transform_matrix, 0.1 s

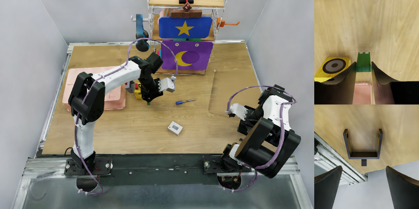R 129 -438 74, 0 0 -100, 90 -44 0, 81. L 316 31 66, -1 -29 -96, -100 -4 2, 26. Camera -167 -19 861, 49 2 -87, -1 -100 -2
right matrix: 0.444 0.896 0.001 0.129 0.896 -0.444 0.003 -0.438 0.003 0.000 -1.000 0.074; gripper: 0.081
left matrix: 0.040 -0.999 -0.007 0.316 -0.957 -0.036 -0.288 0.031 0.288 0.018 -0.958 0.066; gripper: 0.026

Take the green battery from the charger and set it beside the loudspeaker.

right matrix: 0.444 0.896 0.001 0.129 0.896 -0.444 0.003 -0.438 0.003 -0.001 -1.000 0.074
left matrix: 0.027 -1.000 0.010 0.319 -0.945 -0.028 -0.327 0.027 0.327 -0.001 -0.945 0.060; gripper: 0.000
